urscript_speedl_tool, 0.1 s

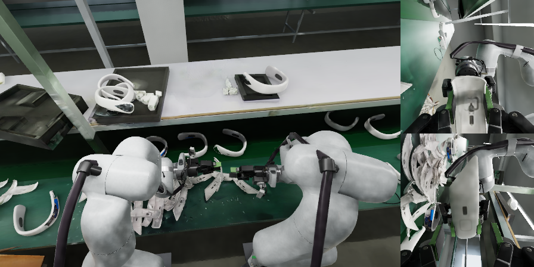R 130 837 447, -100 2 4, -2 -99 -13, 68. L 74 837 486, 99 -9 6, -8 -98 -16, 43. Camera 1073, -2 76 64, 100 3 0

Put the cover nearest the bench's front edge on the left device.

speedl(in_tool([-0.003, -0.006, 0.088, 0.00, 0.00, 0.00]), a=5) # right
rq_move(57) # right
speedl(in_tool([0.000, 0.000, 0.000, 0.00, 0.00, 0.00]), a=5) # left
rq_move(245) # left
